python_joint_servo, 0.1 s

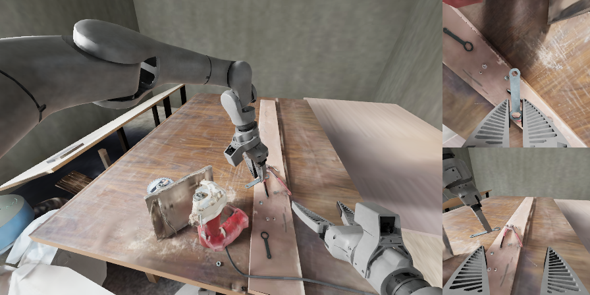R joints -142 4 8 -166 5 -25 8, 220 -247 190, 93 3 -36, 2 -100 -3, 119. L joints -33 3 113 -62 64 -60 2, 403 -122 133, 9 -29 -95, 80 59 -10, 24. Base. Camera -116 26 604, 84 0 -54, -1 -100 0
right.servo_j([-2.485, 0.074, 0.135, -2.893, 0.089, -0.428, 0.135])
right.gripper.move(0.119)
left.servo_j([-0.568, 0.048, 1.971, -1.079, 1.117, -1.046, 0.037])
left.gripper.move(0.024)
base.move(0.000, 0.000, 0.000)

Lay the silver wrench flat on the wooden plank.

left.servo_j([-0.580, 0.010, 1.998, -1.177, 1.344, -0.961, 0.230])
left.gripper.move(0.014)
